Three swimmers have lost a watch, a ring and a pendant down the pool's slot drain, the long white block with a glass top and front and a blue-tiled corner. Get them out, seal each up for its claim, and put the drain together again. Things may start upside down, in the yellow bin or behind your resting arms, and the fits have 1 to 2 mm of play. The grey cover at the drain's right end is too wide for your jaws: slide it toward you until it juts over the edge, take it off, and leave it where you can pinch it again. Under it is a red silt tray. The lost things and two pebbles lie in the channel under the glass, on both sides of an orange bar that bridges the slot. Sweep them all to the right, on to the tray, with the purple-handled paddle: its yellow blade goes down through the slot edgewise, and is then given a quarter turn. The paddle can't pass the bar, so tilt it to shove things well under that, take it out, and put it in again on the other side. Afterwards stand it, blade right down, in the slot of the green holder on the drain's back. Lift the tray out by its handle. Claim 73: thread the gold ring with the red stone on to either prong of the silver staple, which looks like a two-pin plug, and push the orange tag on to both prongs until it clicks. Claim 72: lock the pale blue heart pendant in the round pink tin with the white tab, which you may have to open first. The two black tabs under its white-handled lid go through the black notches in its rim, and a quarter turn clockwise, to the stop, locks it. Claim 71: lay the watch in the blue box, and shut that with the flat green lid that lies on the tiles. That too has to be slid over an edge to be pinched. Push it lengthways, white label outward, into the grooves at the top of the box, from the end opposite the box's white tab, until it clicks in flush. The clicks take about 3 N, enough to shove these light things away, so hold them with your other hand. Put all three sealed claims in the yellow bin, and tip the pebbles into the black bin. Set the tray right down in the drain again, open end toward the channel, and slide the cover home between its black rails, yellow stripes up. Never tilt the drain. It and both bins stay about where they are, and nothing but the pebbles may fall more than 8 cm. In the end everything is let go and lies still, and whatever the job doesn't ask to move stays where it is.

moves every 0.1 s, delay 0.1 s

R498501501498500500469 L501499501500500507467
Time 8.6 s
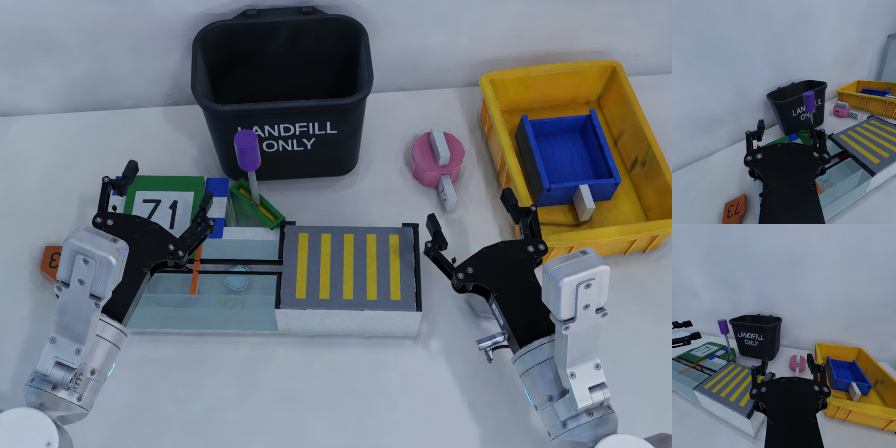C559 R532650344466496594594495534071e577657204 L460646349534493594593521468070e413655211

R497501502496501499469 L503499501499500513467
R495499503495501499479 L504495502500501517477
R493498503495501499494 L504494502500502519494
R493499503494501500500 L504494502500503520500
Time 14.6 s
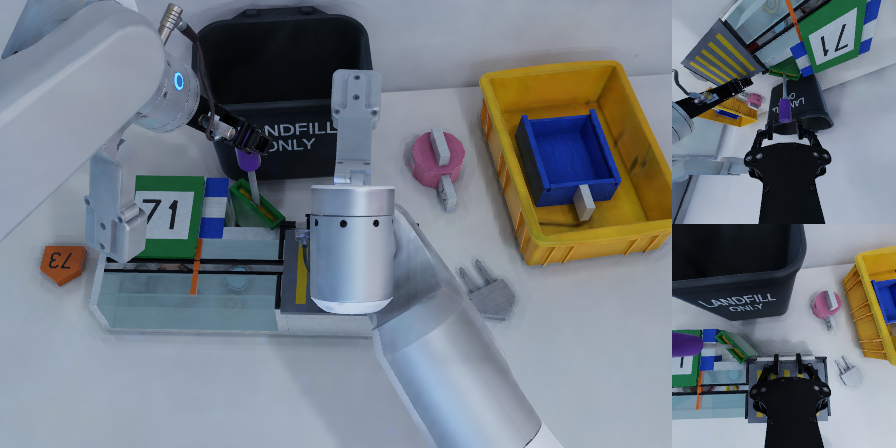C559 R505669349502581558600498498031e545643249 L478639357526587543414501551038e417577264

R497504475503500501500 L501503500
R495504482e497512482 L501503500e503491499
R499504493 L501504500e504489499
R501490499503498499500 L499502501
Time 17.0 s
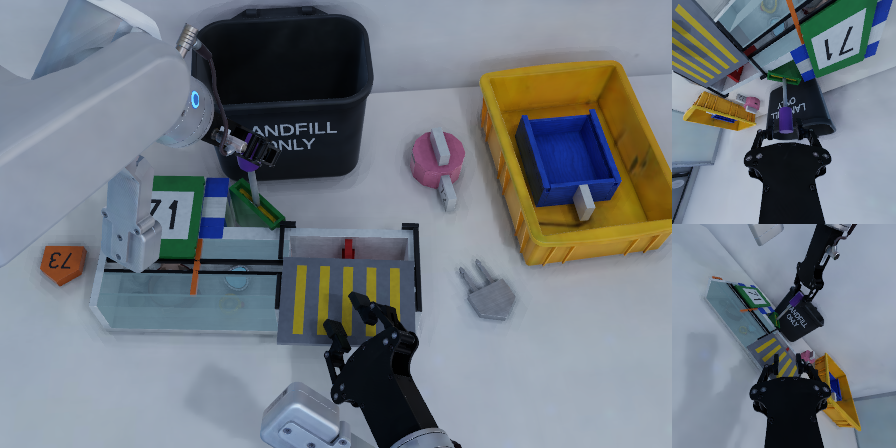C559 R503656318462522590556428541031e603628237 L479644358525587543414499551038e422571264

R503509487513491490500 L500501501
R506513489513492489500 L500501501
R507514489513493488500 L500502501
R508516492513494488500 L500503501
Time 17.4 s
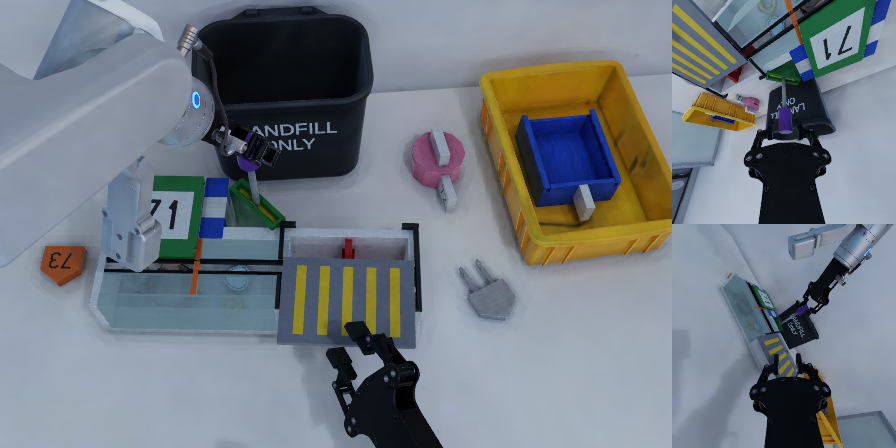C559 R504660312453510588537412530031e607624236 L479644358525586544414499551038e422570264

R508517494513494488500 L501504500
R510518498513495488500 L501504500
R511517500513495488500 L500504500
R508511501508497492500 L500503500e504496500
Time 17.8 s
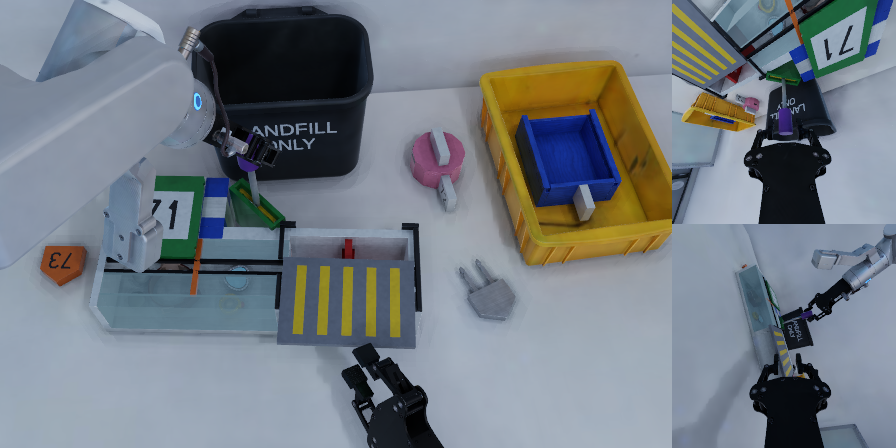C559 R506665311447503585521404516031e608623236 L479645358525586544414499551038e423570264

R506509504507498492500 L500502500e505495500
R503507505510497490500 L500500501
R503509505508498491500
R500505506505499494500 L501501501
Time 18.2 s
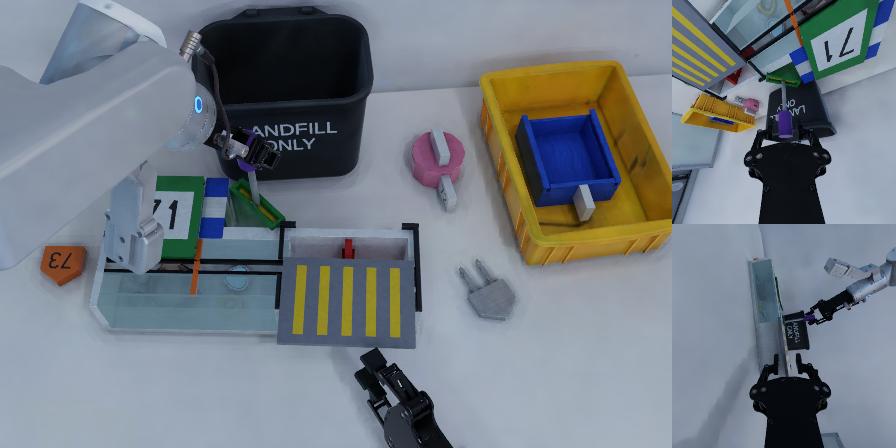C559 R508669312445501584508401507031e607622237 L479646358525587544414499551038e423569264

R498502507504499496500
R497501508504499496500
R496502507503499496500 L500502500
R496502507503499496500 L500502500
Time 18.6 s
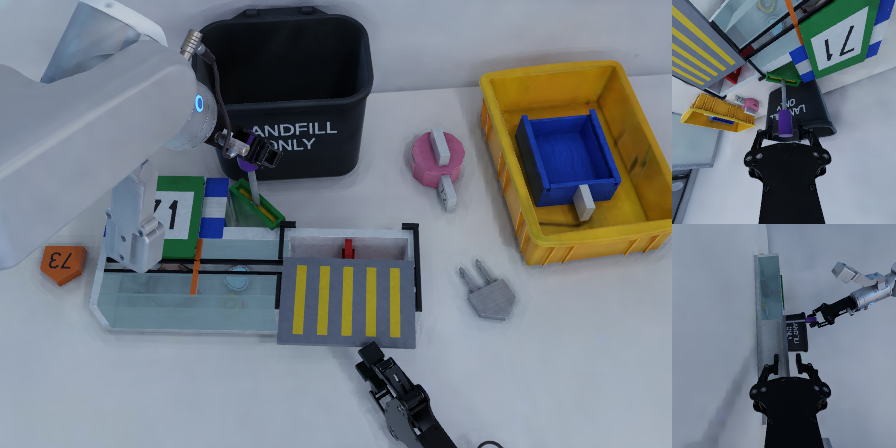C559 R507670314444500583503400502031e606622239 L479646358525586544414499551038e424569264

R497501505502500497500
R499500503
hold
hold
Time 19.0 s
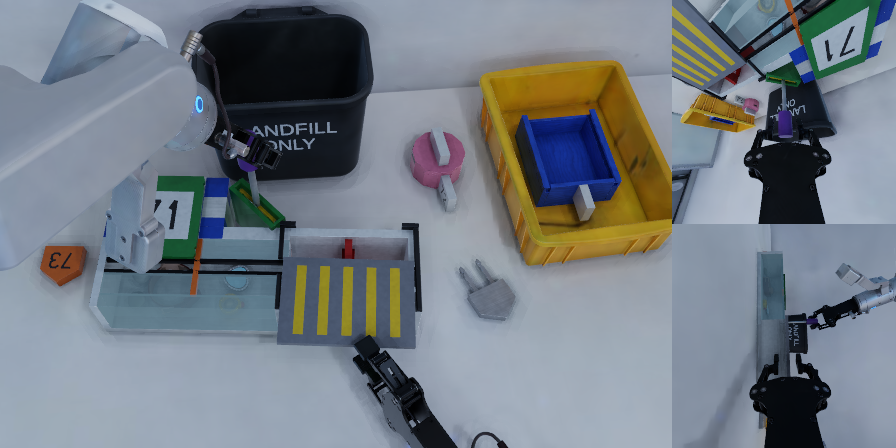C559 R507670316444500583500400500031e605623240 L479646358525587544414499551038e424570264

hold
R495500503 L500501500500500500462
R492500506501501500500 L500500500500500500462
R492499508 L500500500500500500474
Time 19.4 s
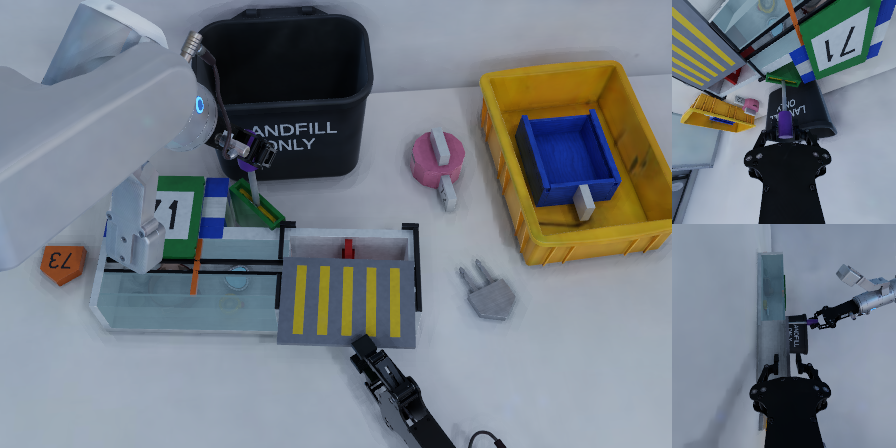C559 R506670317444500583500400500031e604623241 L479646358525586544414499551022e424570264

R492499508 L500500500500500500478
R496500506 L500500500500500500478
R497499506 L500500500500500500478
R497500507
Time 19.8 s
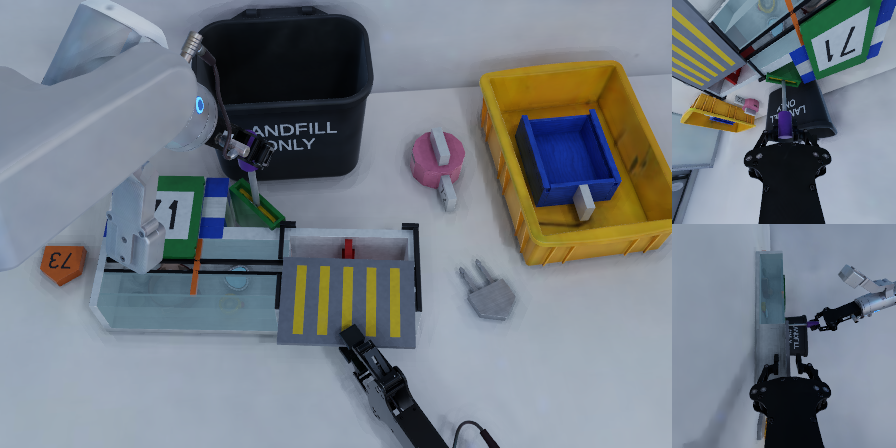C559 R503670319445500583500400499031e602624243 L479646358525586544414499551022e424570264

R496499506
R496499506
R496499507
R496499506
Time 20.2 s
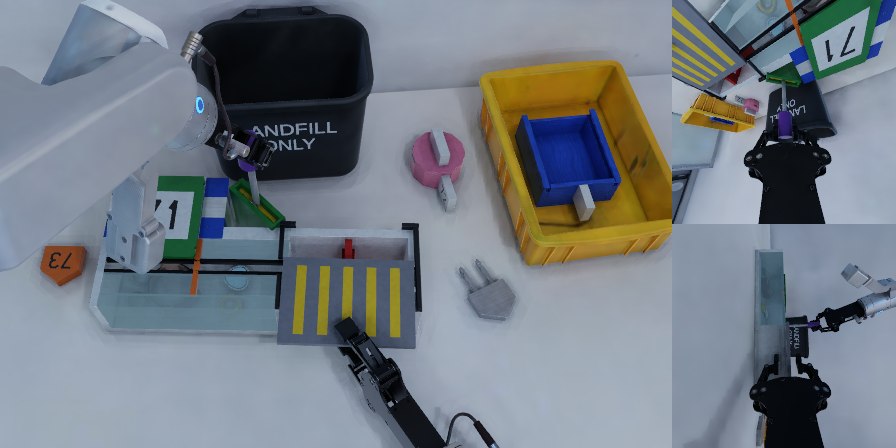C559 R502670321445500583500400499031e601625244 L479646358525586544414499551022e424570264

R498499504
hold
hold
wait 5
R500500500500500500469 L500490500
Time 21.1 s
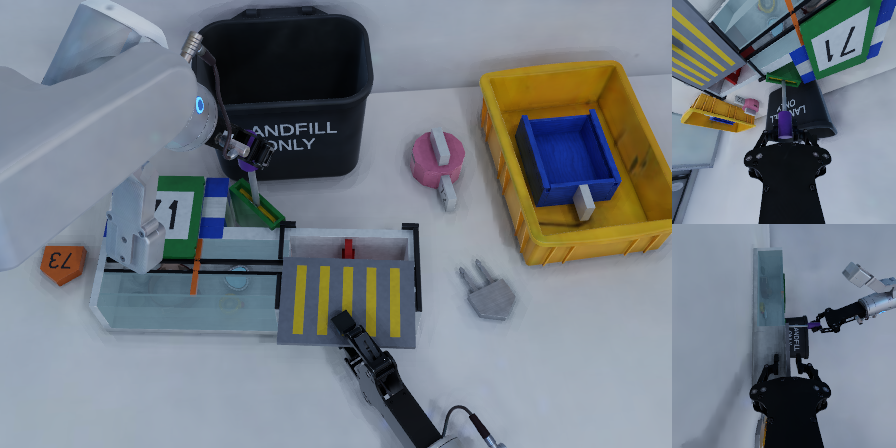C559 R501670322445499583500400499031e600625244 L479646358525586544414499551022e424569264

R500500500500500500469 L500480500
R500500500500500500481 L496472497500497500490
R500501499500500500495 L492471494500493500490
R500501499500500500495 L482480488501487500490
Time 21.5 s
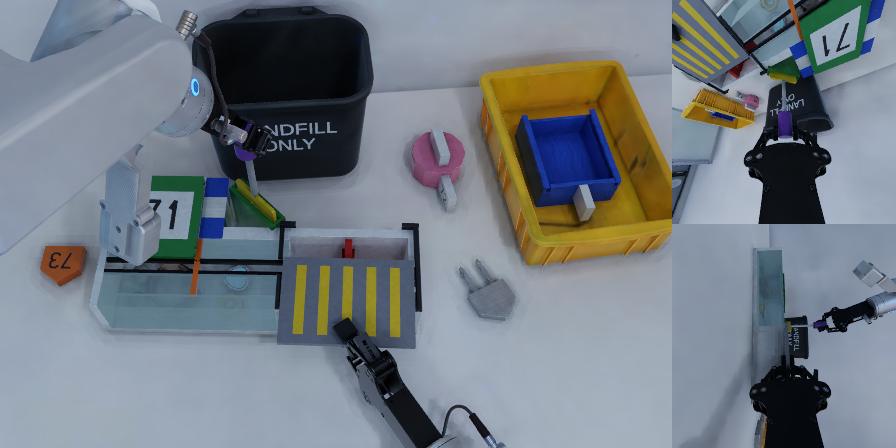C559 R501670322445499583500400499006e600625244 L478639357522587544411499546022e422566262

R500501500500500500495 L477486484501483500490
L473491481500483500490
L473491482501483500490
L469493482500482500490
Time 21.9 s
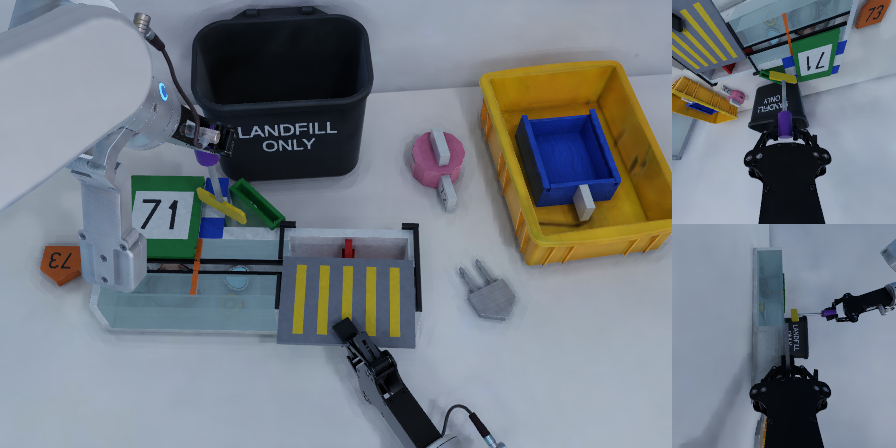C559 R501670322445499583500400499006e600625244 L467635351510586549402499522022e414561257

L468493481500482500490
L469493482501482500490
L474494484501485500490
L481495488500490500490
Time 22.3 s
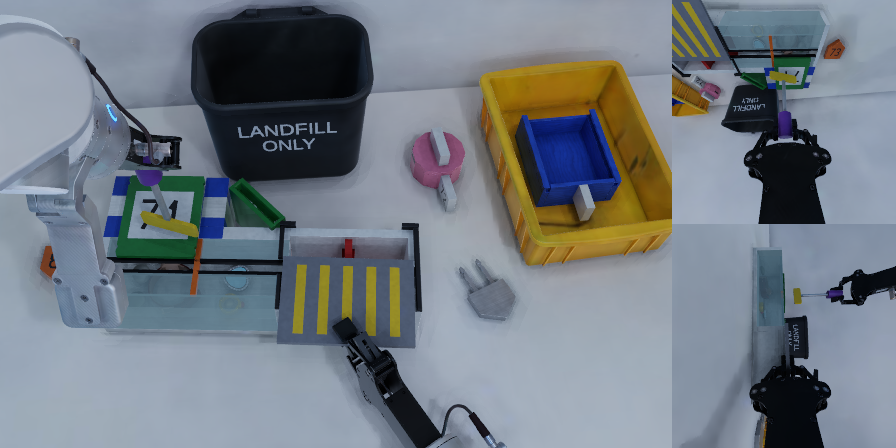C559 R501670322445499583500400499006e600625244 L455633344498586550400499497022e408558252

L485500491500489500490
L487503492500488500490
L490505492500490500490
L492503495500494500490
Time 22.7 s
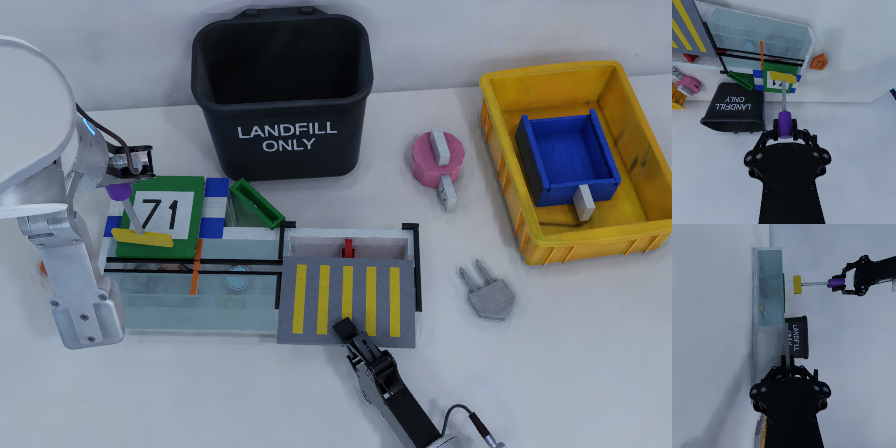C559 R501670322445499583500400499006e600625244 L450635341490586549402500481022e406557250

L495504497500496500490
L496505498500497500490
L498507497500497500490
L498508497
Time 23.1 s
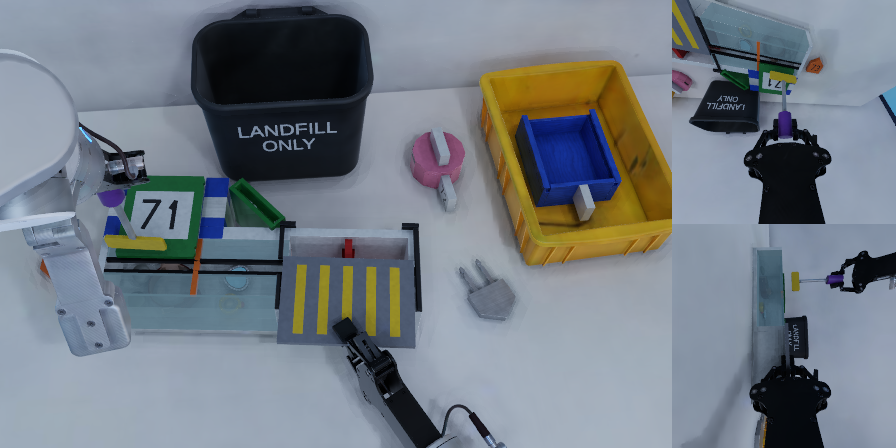C559 R501670322445499583500400499006e600625244 L449636341488586550403500477022e406557250

L498509497499498500490
L498507498
L499503498
hold
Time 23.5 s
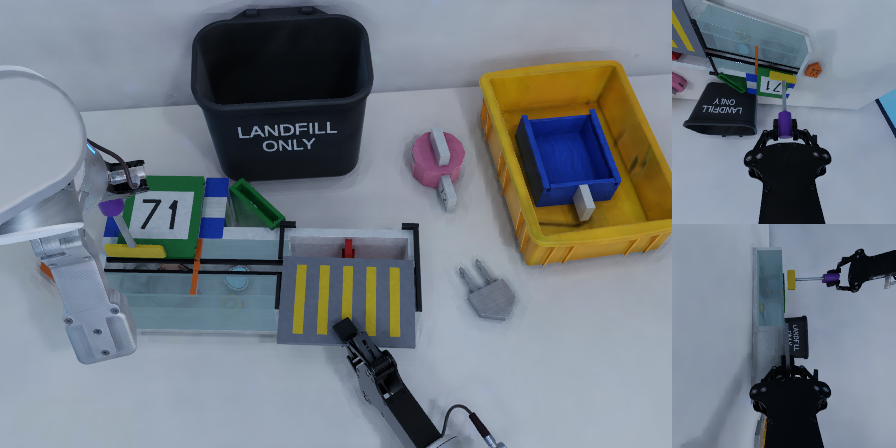C559 R501670322445499583500400499006e600625244 L448638340488586549403500476022e406558251

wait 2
L500506499499498500490
L499513499498497500490
L499518499
L499519500
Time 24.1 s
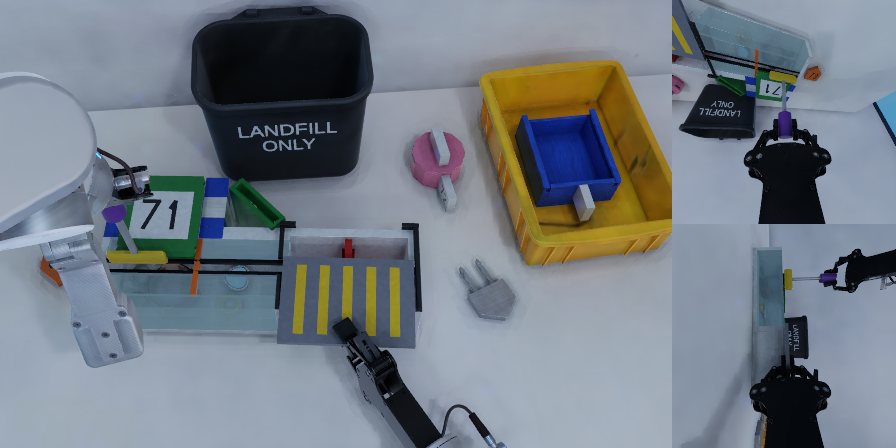C559 R501670322445499583500400499006e600625244 L448642340486587547404499473022e407559252

L500519500
L501520499
L501513499
L501506499
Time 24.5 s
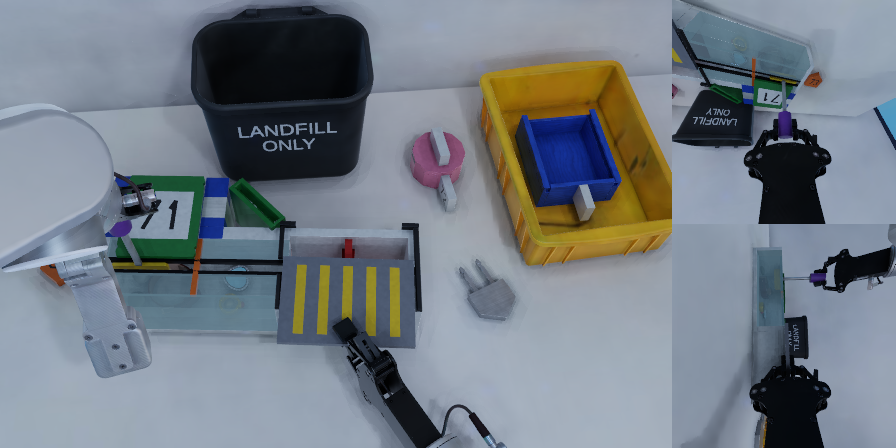C559 R501670322445499583500400499006e600625244 L448649340486587547404499473022e406562253

L501500500500507500490
L500500500500513500490
L497500499499516500490e483507491
L497499500499517500490e482509491
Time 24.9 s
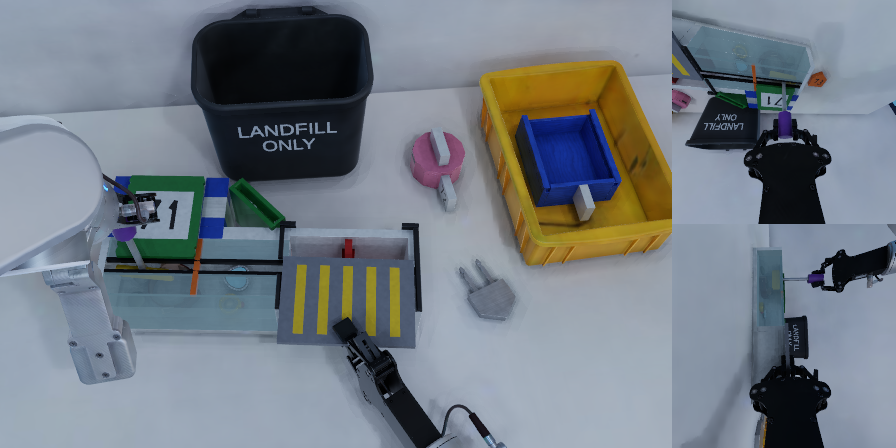C559 R501670322445499583500400499006e600625244 L448649340493587548401498489022e404563252

L499500499500517498490
L499500499500518499490
L498500499499518499490
L497499500499517499490
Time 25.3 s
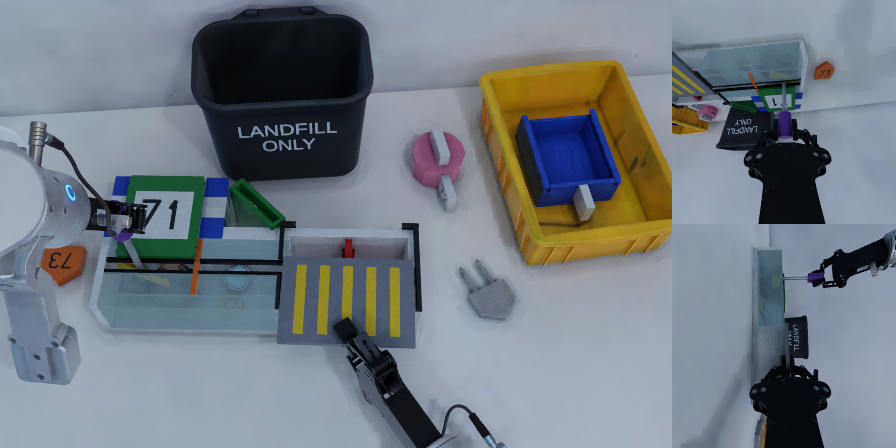C559 R501670322445499583500400499006e600625244 L449649340507588548401499517022e398565249

L495499500500517500490
L496500500500517500490
L496500500500517499490
L496500500500517499490
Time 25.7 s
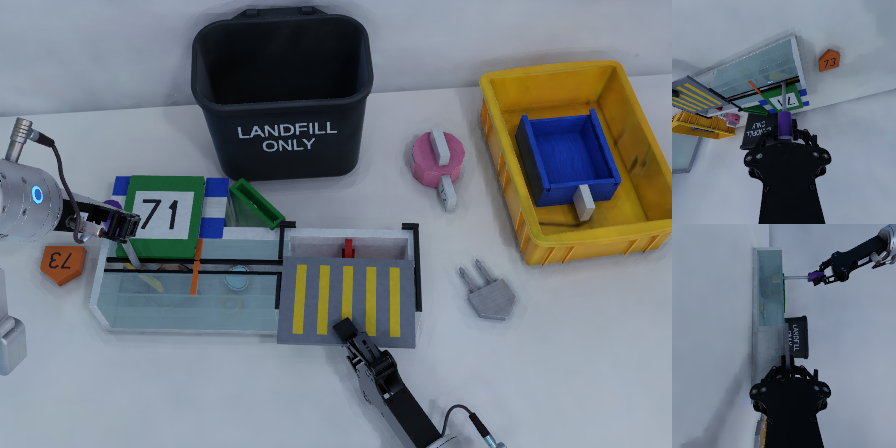C559 R501670322445499583500400499006e600625244 L448649340520587545409499543022e395566247

L494500500499517500490
L493500500499517500490
L492500500500517500490e498504500
L493500501500517500490e499505501
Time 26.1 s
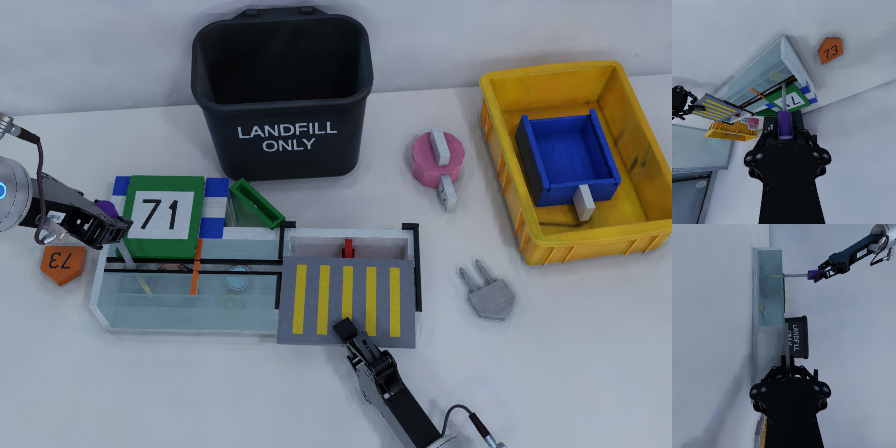C559 R501670322445499583500400499006e600625244 L447649339530588537424499565022e395567247

L493500501500517499490
L493500501500517500490
L493501501500517500490
L494501501500517500490
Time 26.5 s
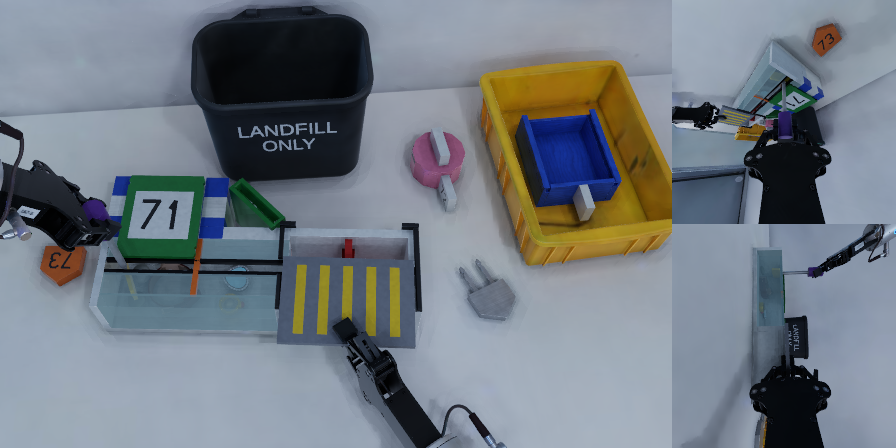C559 R501670322445499583500400499006e600625244 L445649339540587528444499583022e396568248

L493501501500518501490
L493501501500518501490e507513511
L494504501500515500490e505516510
L497507501500512499490
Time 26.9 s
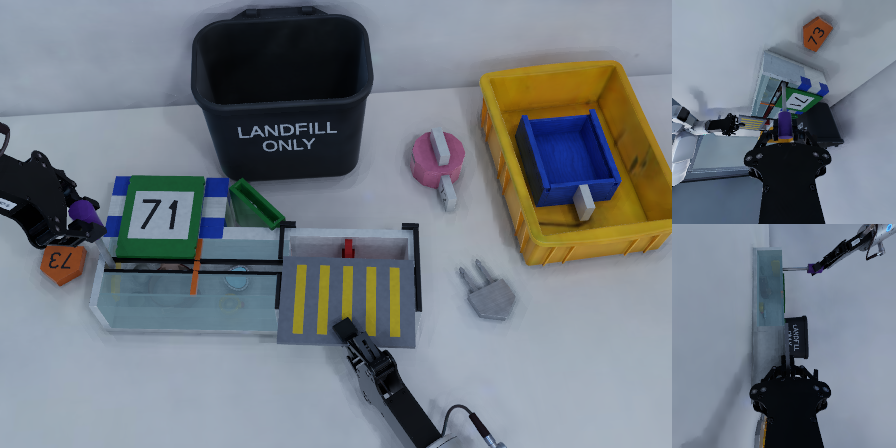C559 R501670322445499583500400499006e600625244 L442649339545588517467499594022e399571252

L498509501499507500490
L499509501
L499509500
L499508500
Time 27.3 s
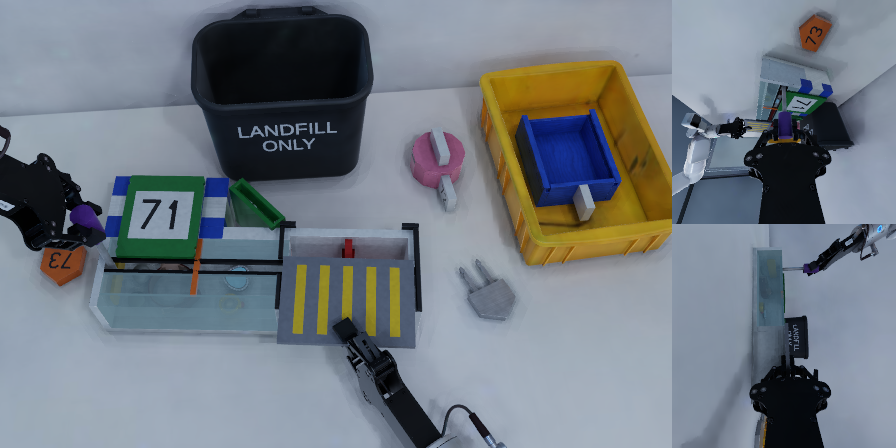C559 R501670322445499583500400499006e600625244 L442652339546588513473500596022e401574254

L500508501
L500508500
L500505500
L499502500
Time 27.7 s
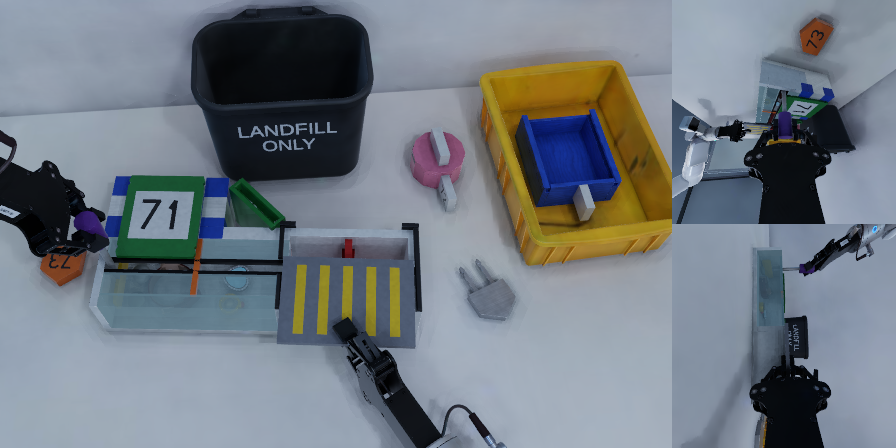C559 R501670322445499583500400499006e600625244 L442655339546588513473499596022e401575255

hold
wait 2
L508502500
L516502499
L524501499
